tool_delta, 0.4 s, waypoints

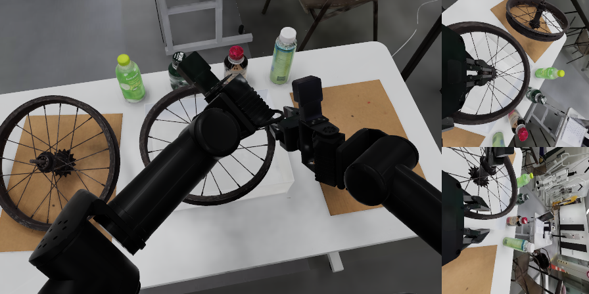R 130 739 471, -33 57 75, 92 5 38, 44. L -27 724 431, -31 90 31, 69 -1 73, 9. Camera 892, 0 88 47, 100 0 0

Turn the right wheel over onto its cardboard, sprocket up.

R499538459508500512501 L514495476496498503491
